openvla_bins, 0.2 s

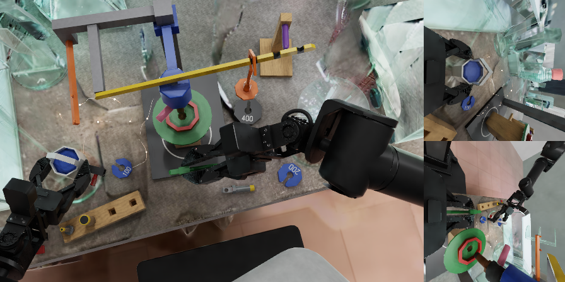R -49 57 819, -78 26 57, -16 -96 22, 14. L -324 41 957, 19 -68 71, 97 23 -5, 64. Camera 977, 0 -23 -97

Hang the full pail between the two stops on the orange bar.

128 128 128 128 128 128 0 129 127 119 127 128 128 62
